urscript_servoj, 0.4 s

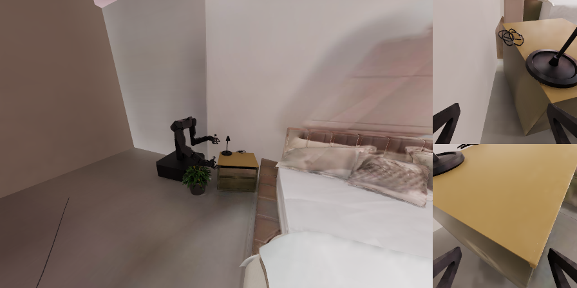R joints -43 24 21 -26 -13 58 -6, 594 -244 334, 59 70 -39, 72 -68 -14, 100. L joints -1 -6 1 112 5 1 -43, 448 229 458, 93 0 -37, 0 -100 -1, 99. Camera 1076 -1603 1139, -32 88 -34, 94 34 0
servoj([-0.7498, 0.4133, 0.3604, -0.4500, -0.2188, 1.0148, -0.0983]) # right
rq_move(1) # right
servoj([-0.0139, -0.1036, 0.0110, 1.9593, 0.0929, 0.0229, -0.7520]) # left
rq_move(2) # left

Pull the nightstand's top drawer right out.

servoj([-0.8021, 0.3624, 0.4154, -0.3691, -0.1683, 1.0163, -0.1627]) # right
rq_move(2) # right
